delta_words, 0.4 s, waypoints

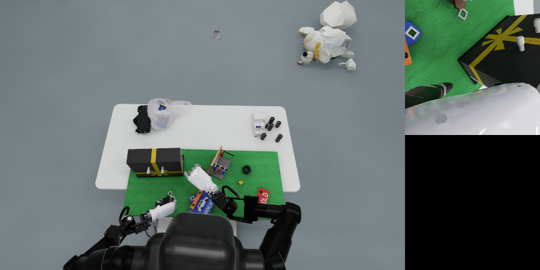R -45 1070 338, -53 80 27, -70 -60 39, 58, tips -57 103 188, -61 181 203, -63 120 151, -83 124 141, -103 129 132. L -174 1219 253, -1 76 65, 99 12 -12, 30, tips 36 112 188, 38 179 198, 43 126 147, 64 131 139, 85 135 132. Camera 1286, 1 88 47, 100 -1 0

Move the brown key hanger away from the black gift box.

R right 0 open 6t500500500i500499500 L right 11 down 26 away 3 tipaway 1 cw 1 tipright 1 close 30m500500500
